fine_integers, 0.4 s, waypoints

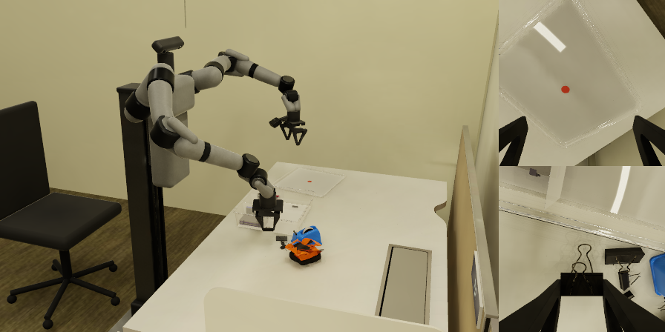R 444 -152 56, -2 13 -99, 96 27 2, 35. L 362 413 196, 0 0 -100, -71 70 0, 89. Camera 943 -1638 850, -34 88 -34, 93 36 0
44353,-15160,5552,-18310,-24300,-1478,3495,36183,41308,19605,-12159,28924,-36,8931

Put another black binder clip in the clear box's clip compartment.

44075,-15468,10201,-18371,-24156,-1231,2838,36183,41322,19602,-12154,28922,-27,8928
